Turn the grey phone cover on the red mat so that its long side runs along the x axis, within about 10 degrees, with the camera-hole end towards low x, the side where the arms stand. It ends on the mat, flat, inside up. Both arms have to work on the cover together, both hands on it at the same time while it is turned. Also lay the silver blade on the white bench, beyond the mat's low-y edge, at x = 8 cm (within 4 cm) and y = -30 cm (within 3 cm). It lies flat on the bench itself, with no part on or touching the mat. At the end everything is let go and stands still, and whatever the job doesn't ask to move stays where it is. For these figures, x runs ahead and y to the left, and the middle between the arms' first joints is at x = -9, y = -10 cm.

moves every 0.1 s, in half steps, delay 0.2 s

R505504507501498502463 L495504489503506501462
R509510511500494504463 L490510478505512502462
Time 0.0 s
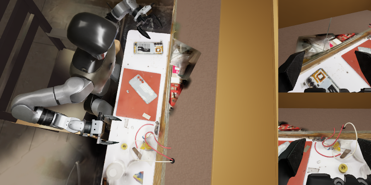C574 R480707271596528490489500401083e400670287 L521710386572529437435496424083e455717394

R514514518501492506476 L485512471508516503476
R514514518501490506494 L485514470508518503494e476480515
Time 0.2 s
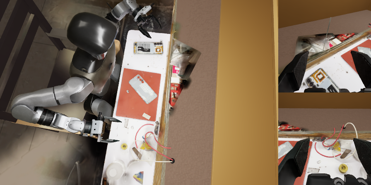C574 R480707271596528490490500401060e401670287 L521710386571529436434496425060e454717394

R508510514500494504500 L490508478505512502500e473476518
R508512514498494505500 L491504474504514500500
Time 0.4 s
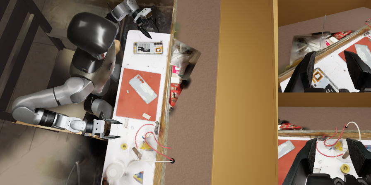C574 R481709272595529493492500400046e401671285 L520712383567532433430497428046e453716395

R512514517498492505500e517496473 L492504471504516498500
R516516521498490505500e520494465 L488508466507520501500
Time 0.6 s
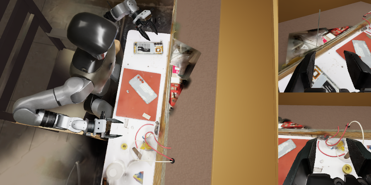C574 R482709273595531494494501400046e402671284 L518713382564535432428497431046e450714396

R515514520500490504500 L487510469507518501500e486478519
R513512514500494504500 L485512471510518502500e484472522
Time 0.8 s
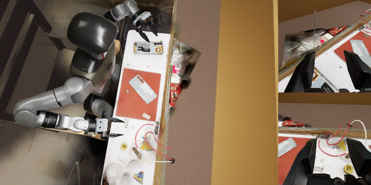C574 R483711275594533497496500400046e403671282 L518714379561536429425498434046e450713397

R513514516499492507500 L487510469507520501500
R512518519499492507500 L489508465506520499500
